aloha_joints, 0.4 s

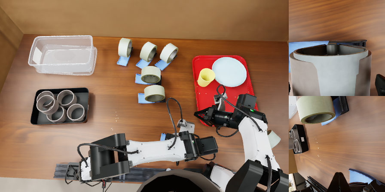R joints -21 75 44 -52 -52 2, 246 -196 151, 33 72 -62, -17 -60 -78, 0. L joints -76 114 85 -54 -16 -65, 131 -131 91, 28 -6 -96, -19 -98 1, 92. Camera 0 13 908, 39 2 -92, 5 -100 0
[-1.329, 1.992, 1.483, -0.940, -0.273, -1.131, 0.99, -0.359, 1.315, 0.764, -0.901, -0.899, 0.030, 0.00]

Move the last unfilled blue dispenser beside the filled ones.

[-1.313, 2.033, 1.431, -0.852, -0.255, -1.095, 1.00, -0.359, 1.315, 0.764, -0.901, -0.899, 0.030, 0.00]
